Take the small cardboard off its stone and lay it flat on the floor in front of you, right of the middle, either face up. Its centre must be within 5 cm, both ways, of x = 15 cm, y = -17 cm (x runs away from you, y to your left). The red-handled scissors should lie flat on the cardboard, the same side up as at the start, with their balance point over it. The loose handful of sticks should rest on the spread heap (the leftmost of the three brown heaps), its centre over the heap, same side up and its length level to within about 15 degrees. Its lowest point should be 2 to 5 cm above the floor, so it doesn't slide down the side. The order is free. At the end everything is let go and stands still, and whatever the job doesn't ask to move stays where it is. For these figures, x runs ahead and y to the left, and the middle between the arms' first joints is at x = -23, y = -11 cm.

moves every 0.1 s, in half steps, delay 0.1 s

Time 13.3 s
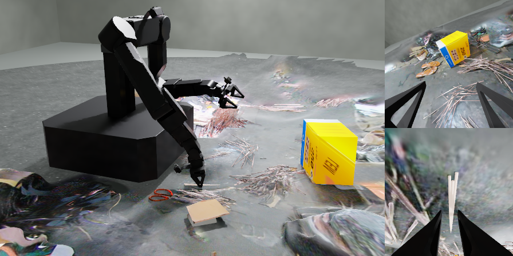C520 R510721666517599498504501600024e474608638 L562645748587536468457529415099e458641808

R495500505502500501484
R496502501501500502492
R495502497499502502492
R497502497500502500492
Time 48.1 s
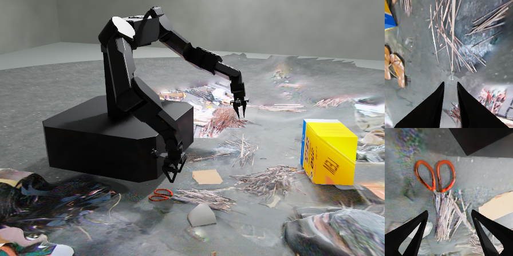C520 R482700643502600506530494595088e450590608 L569679786515598488403517515025e513596835

R485508477493498502500
R484508481495498503500
R486508482
R487508480493502502500
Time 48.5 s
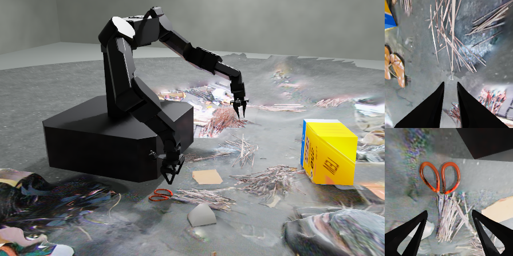C520 R480701642501600504528496596089e450590608 L569679786515598488403517515025e513596835

R485508477493502502500
R488508482
R490508483496500501500
R494504484
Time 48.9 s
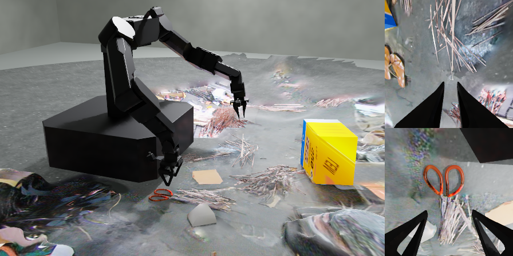C520 R477702640500600501528499596089e449591608 L569679786515598488403517515025e513596835

R497502487
R501500490
R501500490
R501500490
R501500490
R500500492
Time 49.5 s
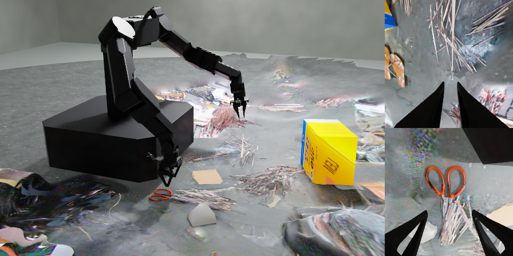C520 R477703639500600501528499596089e449591608 L569679786515598488403517515025e513596835

R500500494
R499498496
hold
hold
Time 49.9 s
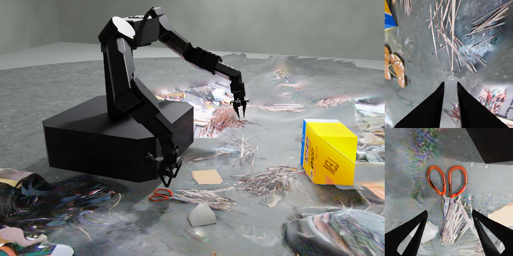C520 R477703638500600500528500596089e449591608 L569679786515598488403517515025e513596835

hold
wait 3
R502518499500502500506
R501538496500504500506
R496558493499506502509
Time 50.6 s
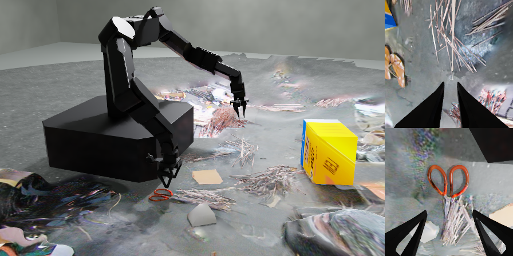C520 R477704637500600499529501596092e449592609 L569679786515598488403517515025e513596835

R499558502502504501507
R504548499500504500500
R503532497
R504528499
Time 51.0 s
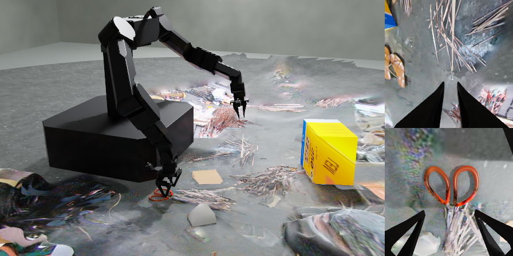C520 R476714636499600499530501595099e450598612 L569679786515598488403517515025e513596835

R504526507
R504526509
R502522509
R502516507
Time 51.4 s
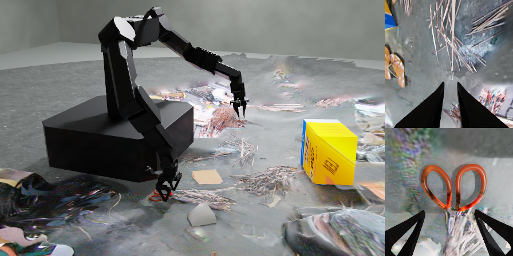C520 R476718635499600499531501595099e451601614 L569679786515598488403517515025e513596835

R502516507
R506518510
R504522509
R506522510
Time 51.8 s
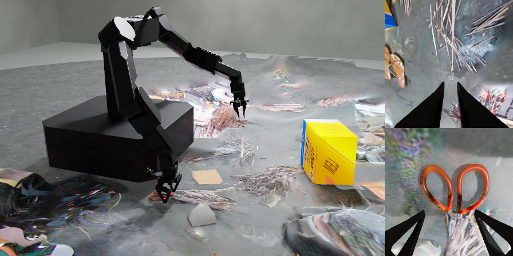C520 R476720635499600500531501595100e451602615 L569679786515598488403517515025e513596835

R499512510
R503502505
R503502505
R503504505
R503504505
R501504504
R503502505
R503504505
R503502505
R503504505
R503504505
R503502503
R503502503500502500460
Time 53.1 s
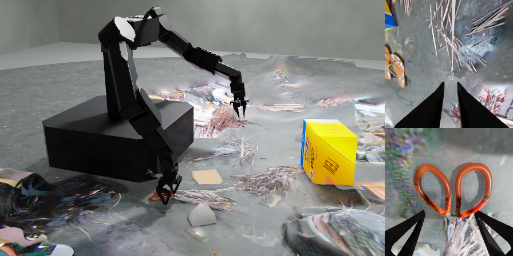C520 R476721636499600499531501595100e452603617 L569679786515598488403517515025e513596835

R503502505500502500460
R503504505500502500460
R503504505500502500460
R503502505500500500460
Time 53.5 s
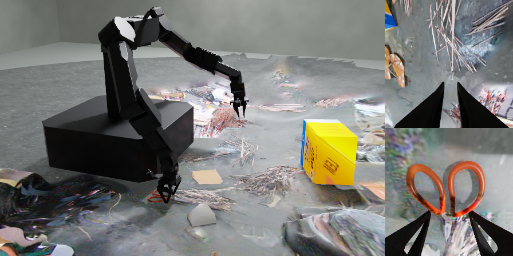C520 R476721636499600499531501595076e452603617 L569679786515598488403517515025e513596835

R503502505500500500460
R503502505
R503502505
R503502505
R503502505
R503502505
R503502505
R501502504
R503502505
R503502505
R503502505
R503502505
R503502505
R503502505
R503486505
R502472507
R509434513
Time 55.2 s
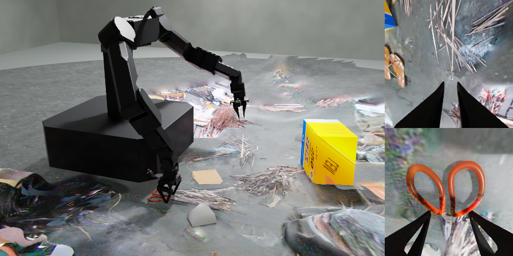C520 R476721636499600498532502595076e452602616 L569679786515598488403517515025e513596835

R520400518
R539398531505504495490
R546414552507508496490
R552450568507512498490
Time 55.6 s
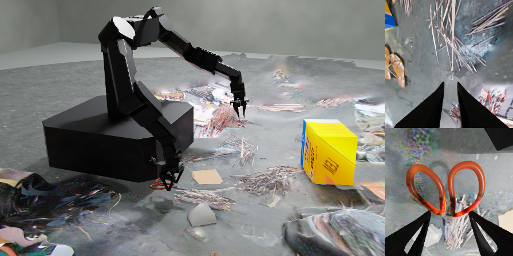C520 R479706638498600497536504593076e452595611 L569679786515598488403517515025e513596835

R559474574505516497490
R568486572505518495490
R563490567505518497490
R552498551501522498490
